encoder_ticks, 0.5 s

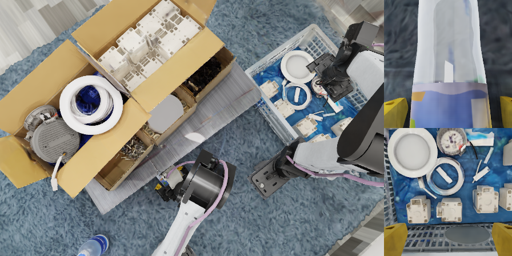R joints -60 89 45 -32 9 33, 123 -495 279, -1 -29 -96, -100 6 -1, 79. L joints -66 159 39 37 -42 -64, 190 80 28, 65 20 -73, 9 -98 -19, 82. Camera 148 -3 996, 15 -11 -98, -61 -79 0
1366,3060,2562,1684,2148,2419,79,1302,3856,2487,2468,1565,1320,82

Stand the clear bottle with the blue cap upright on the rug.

1366,3060,2562,1684,2148,2419,80,1302,3857,2487,2469,1565,1320,64
